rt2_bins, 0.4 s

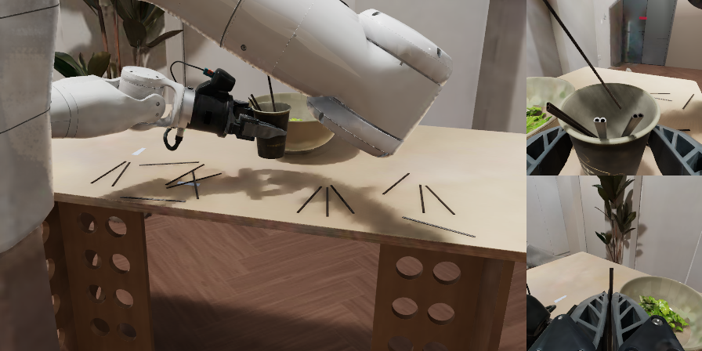R 533 -180 217, 72 65 -24, 67 -74 -1, 3. L 511 -198 104, 45 -86 -25, -89 -46 0, 63. Camera -513 -510 450, 88 29 -38, 31 -95 0

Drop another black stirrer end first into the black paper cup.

0 128 126 117 128 127 128 252 128 128 128 128 128 128 96
